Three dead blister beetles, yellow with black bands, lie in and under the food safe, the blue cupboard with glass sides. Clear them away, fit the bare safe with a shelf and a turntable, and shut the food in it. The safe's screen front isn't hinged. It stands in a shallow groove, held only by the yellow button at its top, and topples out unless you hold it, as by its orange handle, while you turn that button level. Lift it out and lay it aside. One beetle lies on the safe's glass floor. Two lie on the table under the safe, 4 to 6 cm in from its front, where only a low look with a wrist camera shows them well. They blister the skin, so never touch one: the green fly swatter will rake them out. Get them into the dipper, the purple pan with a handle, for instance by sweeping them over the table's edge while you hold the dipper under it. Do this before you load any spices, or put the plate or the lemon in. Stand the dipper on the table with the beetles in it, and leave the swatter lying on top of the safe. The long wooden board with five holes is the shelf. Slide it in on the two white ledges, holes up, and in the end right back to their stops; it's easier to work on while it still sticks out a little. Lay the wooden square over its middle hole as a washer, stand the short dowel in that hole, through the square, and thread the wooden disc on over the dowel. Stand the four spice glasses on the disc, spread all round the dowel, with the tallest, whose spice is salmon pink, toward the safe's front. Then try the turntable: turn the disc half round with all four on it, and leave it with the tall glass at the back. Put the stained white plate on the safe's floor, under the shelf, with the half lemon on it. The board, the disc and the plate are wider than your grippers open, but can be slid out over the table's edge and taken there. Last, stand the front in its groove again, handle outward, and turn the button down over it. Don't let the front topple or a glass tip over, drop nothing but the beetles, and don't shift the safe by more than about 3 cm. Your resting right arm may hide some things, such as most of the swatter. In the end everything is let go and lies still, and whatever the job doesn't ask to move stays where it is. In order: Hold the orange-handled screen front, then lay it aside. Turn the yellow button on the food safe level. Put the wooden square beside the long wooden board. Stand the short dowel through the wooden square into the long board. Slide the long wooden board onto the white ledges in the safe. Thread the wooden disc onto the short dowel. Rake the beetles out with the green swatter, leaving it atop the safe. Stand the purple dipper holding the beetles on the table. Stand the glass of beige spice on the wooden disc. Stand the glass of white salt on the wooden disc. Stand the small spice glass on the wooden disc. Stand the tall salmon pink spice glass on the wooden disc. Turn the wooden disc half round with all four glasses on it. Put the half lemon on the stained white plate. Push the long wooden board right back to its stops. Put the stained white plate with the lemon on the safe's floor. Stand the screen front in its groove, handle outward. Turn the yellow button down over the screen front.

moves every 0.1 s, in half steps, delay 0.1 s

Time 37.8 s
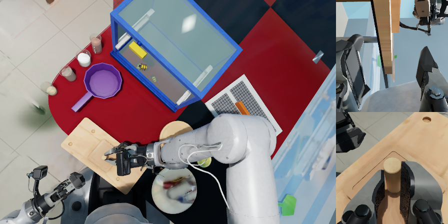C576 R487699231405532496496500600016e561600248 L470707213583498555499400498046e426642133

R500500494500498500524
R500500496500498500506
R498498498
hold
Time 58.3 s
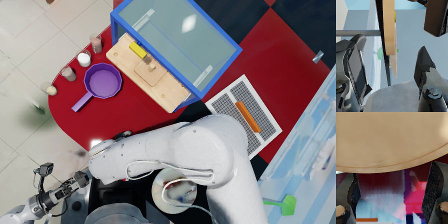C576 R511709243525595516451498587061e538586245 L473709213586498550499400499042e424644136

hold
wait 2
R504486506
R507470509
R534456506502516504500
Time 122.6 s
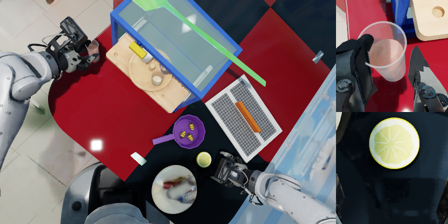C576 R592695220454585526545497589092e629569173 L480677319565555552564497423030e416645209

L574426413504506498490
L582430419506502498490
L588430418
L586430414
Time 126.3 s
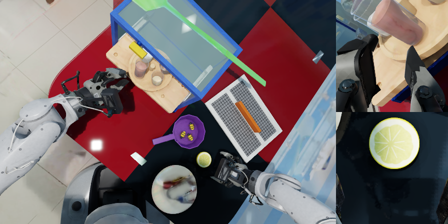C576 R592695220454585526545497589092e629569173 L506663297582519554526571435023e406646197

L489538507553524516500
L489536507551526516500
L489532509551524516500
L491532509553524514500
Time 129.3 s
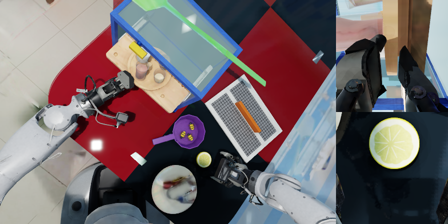C576 R592695220454585526545497589092e629569173 L512675298580502560497600499010e413647201

L520502471500464498491
L522502473498464498491
L526502476498462500491
L528502478498462498491
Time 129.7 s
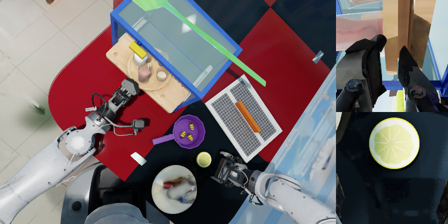C576 R592695220454585526545497589092e629569173 L514674295562502578498600500010e417652193

L530502478498464498491
L529502482498464498491e556512502
L531502484498464498491e561508516
L535502488500464500491
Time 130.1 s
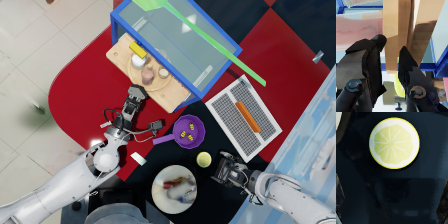C576 R592695220454585526545497589092e629569173 L518675292538502593499600498010e429656189

L537502490500464500491
L531502492498470500491e575496519
L524502496498478500491e554490532
L516502499500490500491
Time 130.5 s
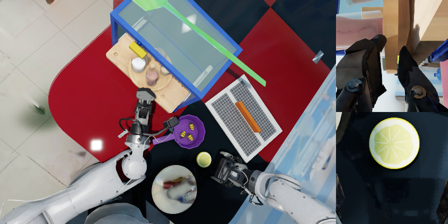C576 R592695220454585526545497589092e629569173 L522675291514502599499600498010e443656191

L510502499
L504502498
L504502498
L504502498
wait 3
L506498498500502500514
L508496497500502500513
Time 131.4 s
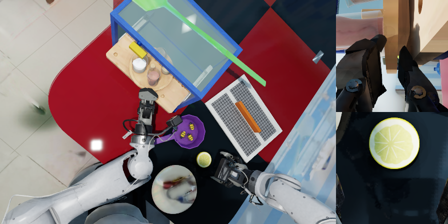C576 R592695220454585526545497589092e629569173 L523675291511502599500600498011e445655193

L501496486500508500511
L492498477500512502500e446496526
L463504487498542502500e361480547
L448494504502574500500
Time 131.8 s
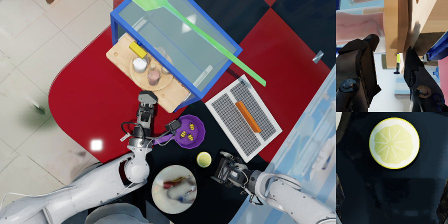C576 R592695220454585526545497589092e629569173 L523675288521503598500600497022e438654196

L420494527504580502500
L425492537504578502500
L444492550504570502500
L461490545504544502500
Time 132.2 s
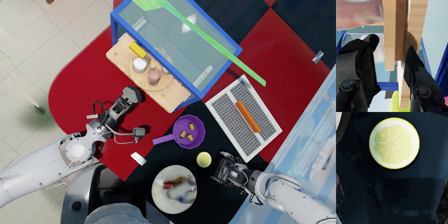C576 R592695220454585526545497589092e629569173 L513675291576503565499600497022e407642207

L471490548504542502500
L482494531502536500500
L478494553504534502500
L501494544502546500500
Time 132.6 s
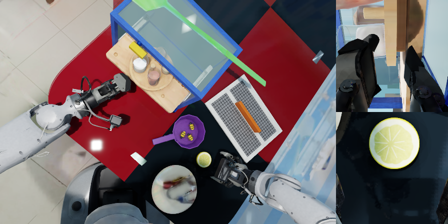C576 R592695220454585526545497589092e629569173 L510675296591503541498600498022e407635216

L507490547502528500500
L516492533
L515500509500500498479
L506508502500498500479
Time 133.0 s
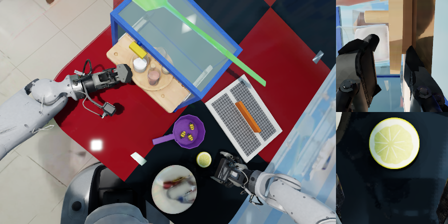C576 R592695220454585526545497589092e629569173 L512674302596502529498600500017e414634223

L498506496500490500489
L501502490500482500491
L501500478500472500491
L504500470500464500491
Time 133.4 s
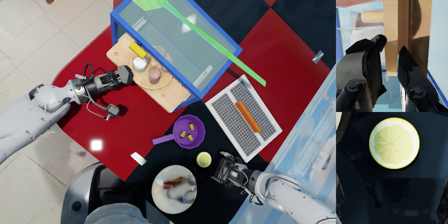C576 R592695220454585526545497589092e629569173 L512675301592502539498600500010e412635220

L508502468498462498491
L512502469498464498491
L516502471500464500491
L518502471500464500491
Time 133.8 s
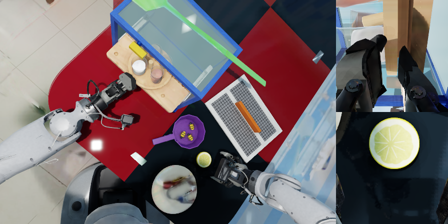C576 R592695220454585526545497589092e629569173 L513675298578502563498600500010e407639212

L522502473498462498491
L522502475498462498491
L524502478498462498491
L525502480498464500491
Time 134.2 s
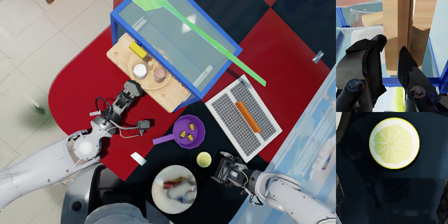C576 R592695220454585526545497589092e629569173 L516675294557502582498600499010e414645206

L527502482498464500491
L527502486498462498491e582532475
L527502488498462498491
L529502492500462498491
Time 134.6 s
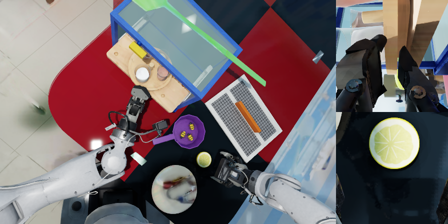C576 R592695220454585526545497589092e629569173 L520675292529502596499600498010e430652202

L522502496500468500491
L520502497498476500491e567496511
L508502501498488500491e533494516
L504502502
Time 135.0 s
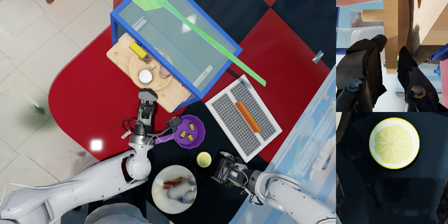C576 R592695220454585526545497589092e629569173 L524675291512502599499600498010e443653201

hold
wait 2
L502500500500498500514
L506496498500498500513
L499496488500506500511
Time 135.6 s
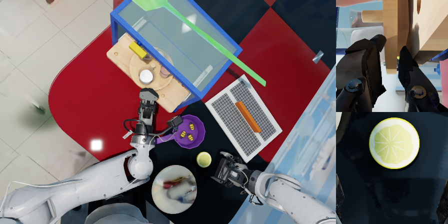C576 R592695220454585526545497589092e629569173 L524674291511502599499600498015e443653202

L492498477500512500500
L463502487500542500500e370480523
L446498500500572500500e311450539
L418494526504580504500
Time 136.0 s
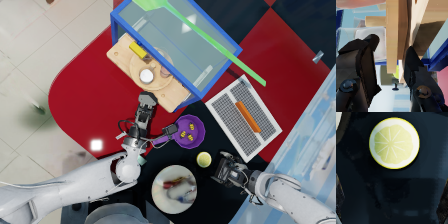C576 R592695220454585526545497589092e629569173 L522675288534503594500600497021e430651204

L431490535504576502500
L454488531504544502500
L467494538502540502500
L490492523500538498500
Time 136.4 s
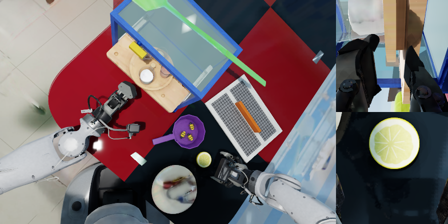C576 R592695220454585526545497589092e629569173 L513675291573503569498600498021e404637211

L467496550504538502500
L484494529502536500500
L483494547504536502500
L501494544502546500500
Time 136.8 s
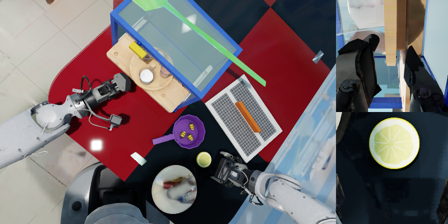C576 R592695220454585526545497589092e629569173 L510675296589503545498600498021e405632218

L509492547504526500500
L520490533
L520500505500502498479
L506508500500500500479
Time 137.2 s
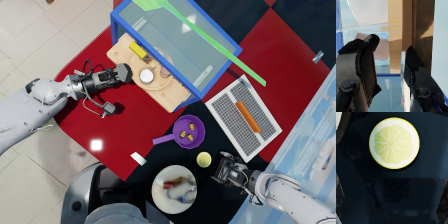C576 R592695220454585526545497589092e629569173 L512674302595502530498600500016e413631225

L500506494500490500489
L501502488500482500491
L504502476498472500491
L506502470498464500491
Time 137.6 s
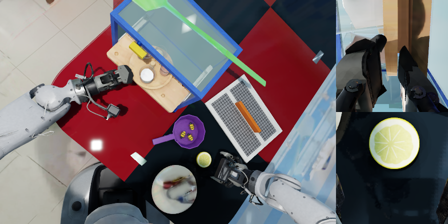C576 R592695220454585526545497589092e629569173 L512675302592502539498600500010e411632223

L510502467500464498491
L512502469500464498491
L518502471498464500491
L520500471498464500491
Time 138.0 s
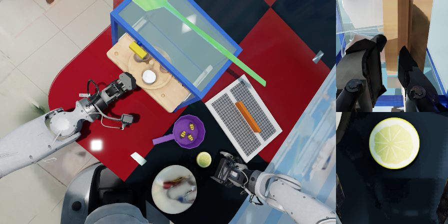C576 R592695220454585526545497589092e629569173 L513675298578502563498600500010e407636216

L522500473498462498491e529542464
L524502474498462498491e540546465
L526502476498462498491
L527502480498464498491
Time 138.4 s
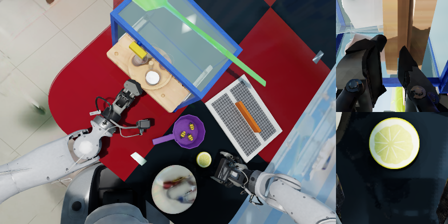C576 R592695220454585526545497589092e629569173 L516675295557502582498600499010e413643210

L529502482498464498491
L529502484500462500491
L529502488500462500491
L531502490498462498491
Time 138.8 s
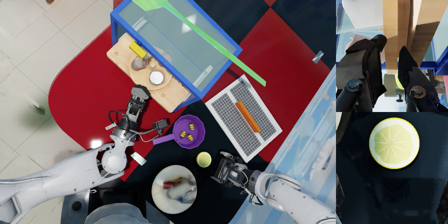C576 R592695220454585526545497589092e629569173 L520675293532502595498600499010e428650206

L524502494498468498491
L520502495498476500491
L510502499500488500491
L504502500
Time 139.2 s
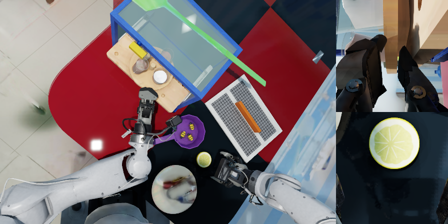C576 R592695220454585526545497589092e629569173 L524675292512502599499600498010e443652204

L500502500
hold
hold
R494516504 L504498498498500500514
R487532507 L506496498498500500513
